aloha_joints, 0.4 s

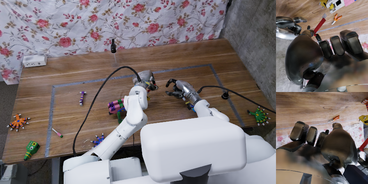R joints -62 -47 -22 -106 -14 -9 -11, 576 -159 96, 40 72 -57, -92 34 -22, 23, tips 2 -155 238, 3 -187 239, 9 -149 145, 31 -152 139, 49 -153 126. L joints 38 16 51 -120 64 52 -38, 543 -82 187, 16 -53 -83, 97 25 3, 8, tips -28 162 221, -28 180 219, -17 158 128, 3 162 122, 21 171 111. Camera -174 120 1060, 61 -9 -78, -15 -99 0
[0.655, 0.288, 0.884, -2.091, 1.124, 0.911, -0.664, 0.08, -0.028, 0.162, 0.221, -0.028, 0.180, 0.219, -0.017, 0.158, 0.128, 0.003, 0.162, 0.122, 0.021, 0.171, 0.111, -1.083, -0.821, -0.385, -1.852, -0.251, -0.154, -0.196, 0.24, 0.002, -0.155, 0.238, 0.003, -0.187, 0.239, 0.009, -0.149, 0.145, 0.031, -0.152, 0.139, 0.049, -0.153, 0.126]

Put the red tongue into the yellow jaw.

[0.680, 0.249, 0.888, -2.028, 1.089, 0.872, -0.569, 0.00, -0.028, 0.162, 0.221, -0.028, 0.180, 0.219, -0.017, 0.158, 0.128, 0.003, 0.162, 0.122, 0.021, 0.171, 0.111, -1.083, -0.821, -0.385, -1.852, -0.251, -0.154, -0.196, 0.23, 0.002, -0.155, 0.238, 0.003, -0.187, 0.239, 0.009, -0.149, 0.145, 0.031, -0.152, 0.139, 0.049, -0.153, 0.126]
